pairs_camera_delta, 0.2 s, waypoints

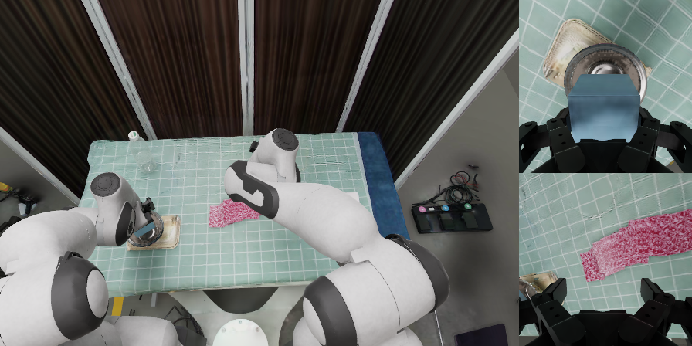R -43 49 1103, -32 40 86, 92 34 19, 85. L -401 152 1131, -9 38 92, -82 50 -29, 65. Camera 1189, 2 -49 -87

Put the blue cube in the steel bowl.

R: position x=+0 y=+0 z=+0 grip=+1 | L: position x=+4 y=+13 z=+13 rotation rx=+0.1 ry=+0.0 rz=+0.1 grip=-9
